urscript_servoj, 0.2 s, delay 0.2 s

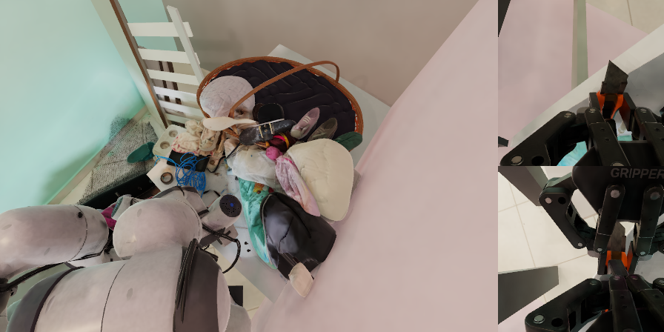R joints -4 -3 9 -171 62 154 39, 267 -191 39, -5 39 -92, 99 -7 -8, 0. L joints -64 23 12 -139 -112 146 150, 270 -181 17, -10 -63 -77, 99 -15 0, 26. Camera 96 -374 975, 44 0 -90, -1 -100 0
servoj([-0.0671, -0.0540, 0.1561, -2.9776, 1.0901, 2.6802, 0.6799]) # right
rq_move(254) # right
servoj([-1.1126, 0.4086, 0.2102, -2.4287, -1.9559, 2.5468, 2.6207]) # left
rq_move(181) # left

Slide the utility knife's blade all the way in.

servoj([-0.0593, 0.0203, 0.1614, -2.9545, 1.1724, 2.7146, 0.5972]) # right
rq_move(255) # right
rq_move(254) # left
